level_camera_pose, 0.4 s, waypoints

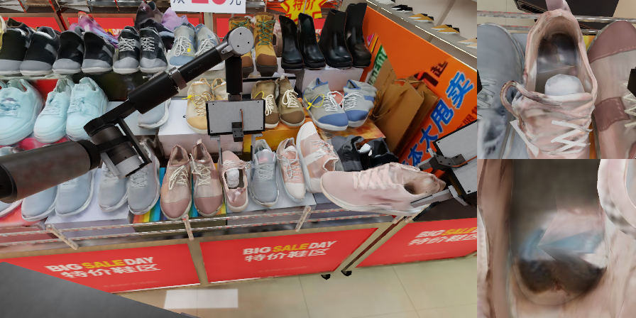R 408 410 305, -50 86 10, 19 0 98, 74. L 10 473 449, 6 91 -41, -99 -1 -15, 82. Base. Head 13 47. Camera 638, 2 73 68, 100 -3 0
R602602326450586510519500598074 L502618362506591459401499485082 B500500500 E500500

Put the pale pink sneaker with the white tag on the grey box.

R602602326450586510519500598033 L504641353506591458401500485082 E499500
